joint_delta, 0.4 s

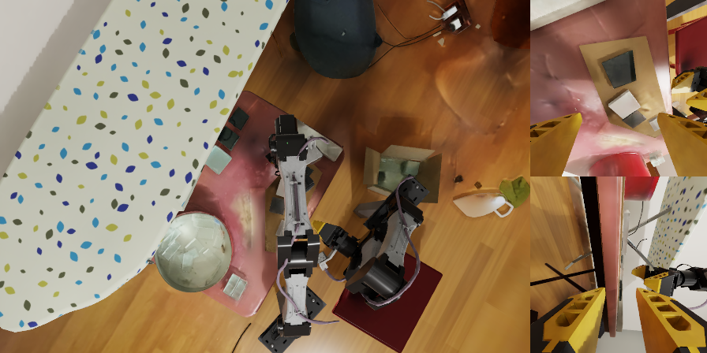R joints 96 138 13 84 88 -52, 143 -25 5, 99 14 -3, 2 5 100, 38. L joints -44 138 127 -89 5 56, 301 -73 69, -18 6 -98, -97 15 19, 93. Camera 272 81 1304, 6 -8 -99, -72 -69 1

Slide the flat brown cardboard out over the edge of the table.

R500500500500500500499 L493529490524515507501
